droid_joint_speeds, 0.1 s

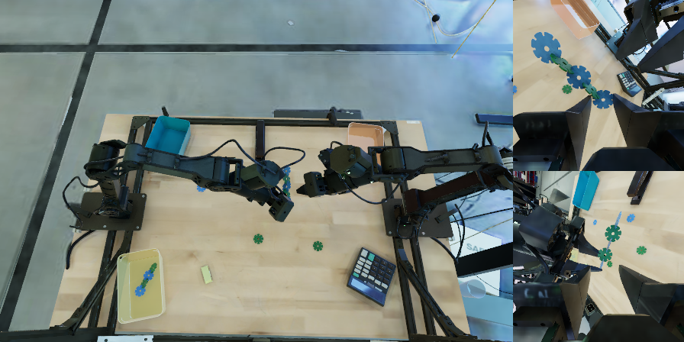R joints 0 68 55 -31 -1 70, 5 -114 228, 0 71 -70, 32 -67 -67, 42. L joints 0 106 83 -21 -1 -45, -11 -57 187, -1 -71 -70, -71 -49 50, 31. Camera -305 16 1027, 42 1 -91, 2 -100 0

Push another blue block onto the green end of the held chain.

[-0.01, 0.03, 0.06, -0.08, -0.04, -2.00, 0.47, 0.00, 0.00, 0.00, 0.00, 0.00, 0.00, 0.68]
